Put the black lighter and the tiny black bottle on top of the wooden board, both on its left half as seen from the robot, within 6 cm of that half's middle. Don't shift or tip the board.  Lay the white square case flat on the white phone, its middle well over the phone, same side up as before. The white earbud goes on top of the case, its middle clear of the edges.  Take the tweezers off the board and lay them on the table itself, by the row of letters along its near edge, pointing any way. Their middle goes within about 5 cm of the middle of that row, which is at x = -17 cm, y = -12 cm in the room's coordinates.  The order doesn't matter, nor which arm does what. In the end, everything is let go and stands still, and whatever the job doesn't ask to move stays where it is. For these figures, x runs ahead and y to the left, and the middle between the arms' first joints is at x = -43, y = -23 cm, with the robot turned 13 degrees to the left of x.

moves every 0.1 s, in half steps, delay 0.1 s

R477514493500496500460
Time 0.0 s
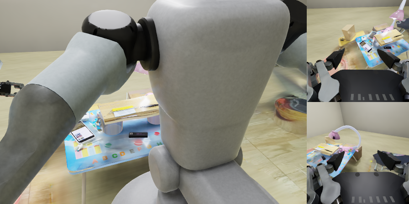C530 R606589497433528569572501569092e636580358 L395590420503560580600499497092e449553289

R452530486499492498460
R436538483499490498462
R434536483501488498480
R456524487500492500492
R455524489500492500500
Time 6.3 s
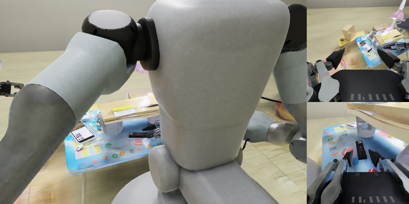C530 R486663467410542509510500599046e613615392 L395590420503560580600499497092e449553289

R491506502
R491506503
R489508503
R493506504
R497502503
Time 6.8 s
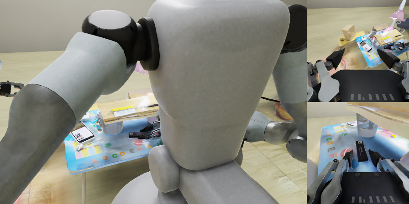C530 R484664467410543508509500600046e612616395 L395590420503560580600499497092e449553289

Re508498509
Re508498509
hold
hold
hold
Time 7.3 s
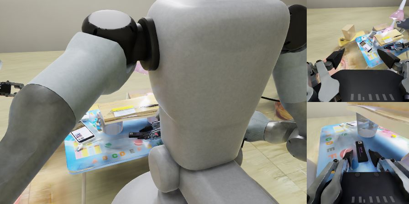C530 R484664467410543509509499600046e612616396 L395590420503560580600499497092e449553289

R502500501500500500463
R500500500500500500462
R500500500500500500472
R500500500500500500485
R500500500500500500485
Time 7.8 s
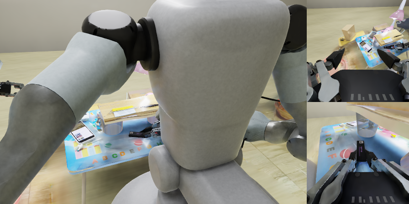C530 R484664467410543509509500600025e614615395 L395590420503560580600499497092e449553289

R500500500500500500485
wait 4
R512476487
R523452473500498500490
R524420469501496502490
R521400473503496503490
R513382483505496504490
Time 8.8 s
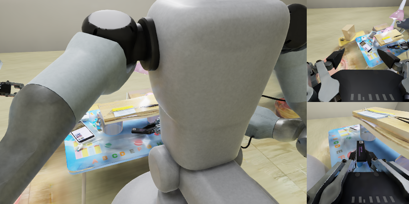C530 R488654463410543507508500600025e617613394 L395590420503560580600499497092e449553289

R505374491505494504490
R477390527505494504490
R456410558505494504490
R449448568505496504490
R451484561
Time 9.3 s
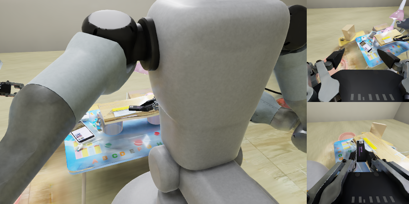C530 R484629469409541505504497600025e617614402 L395590420503560580600499497092e449553289

R454504555500498500490
R467504540
R469506543502498501490
R464508546
R463508547500498500490
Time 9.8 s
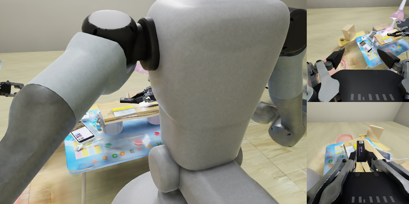C530 R474629481408540504503496600025e607618416 L395590420503560580600499497092e449553289

R470508537
R480506525502498501490
R487512515
R491520508
R494520505
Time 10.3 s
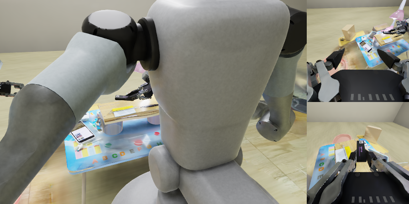C530 R469631489408540503501495600025e601619423 L395590420503560580600499497092e449553289

R494516505e504496514
R494512505e506494516
R496514505
R496512505
R496510505
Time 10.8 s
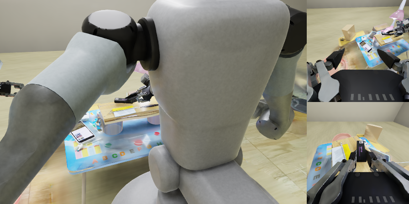C530 R467635490408540503501495600025e601618425 L395590420503560580600499497092e449553289

R495508503
R498506501
Re504498507
hold
hold
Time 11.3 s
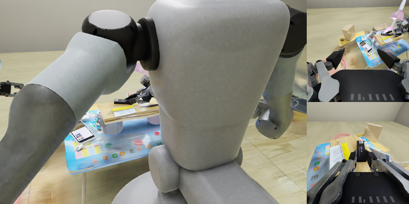C530 R467636490408540503501495600025e601618426 L395590420503560580600499497092e449553289

hold
hold
R500500500500498500516
R500500500500498500516
R500500500500500500512
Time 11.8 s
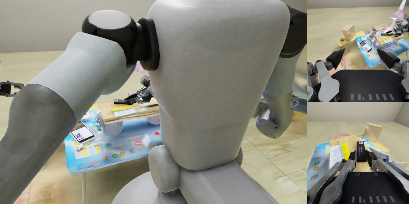C530 R467636491408540503501495600030e601618426 L395590420503560580600499497092e449553289

R499500498500500500505
hold
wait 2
R501476498
R501452498
R500458500
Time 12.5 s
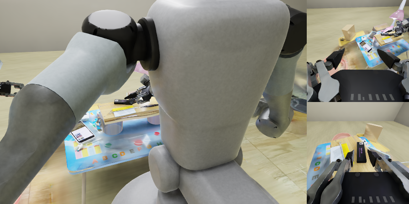C530 R467634490409540503501495600039e601618427 L395590420503560580600499497092e449553289

R499482502
hold
hold
R520500497499494496490
R539502495501488490490
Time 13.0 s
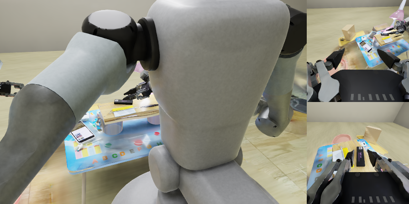C530 R468631489409541501499495600037e603616429 L395590420503560580600499497092e449553289

R559500499504486487493
R570498496505482485500
R546498501503488490500
R545498503503490488500
R559502490503484484500
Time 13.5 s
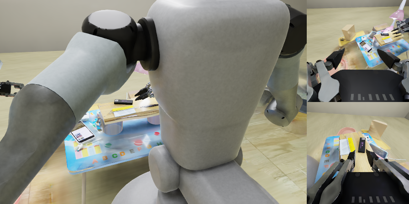C530 R481631488414551490485494599030e612611436 L395590420503560580600499497092e449553289

R566500497505482485500
R538498499502490492500
R530500498502492492500
R535502496500490492500
R534498500502490492500
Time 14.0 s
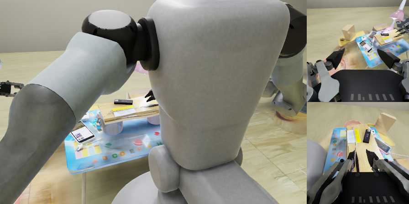C530 R492632487421559483475494597030e618605441 L395590420503560580600499497092e449553289

R527500500502492494500
R521502498502494494500
R519502499499496496500e524474518
R515500498499496496500e523472519
R516504503
